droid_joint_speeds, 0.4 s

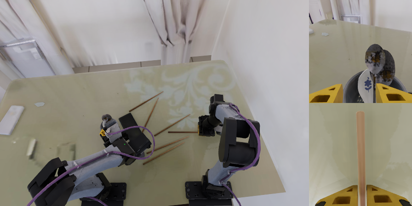R joints -9 98 53 -47 -14 82, 269 -229 13, 1 25 -97, -100 3 0, 4. L joints -50 71 31 -46 -79 -80, 233 205 152, 76 62 -18, 62 -78 -8, 27. Camera -93 -16 915, 51 2 -86, -1 -100 -2

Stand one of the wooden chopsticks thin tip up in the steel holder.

[-0.01, -0.08, 0.08, -0.22, 0.00, -0.01, 1.00, 0.00, 0.00, 0.00, 0.00, 0.00, 0.00, 0.70]
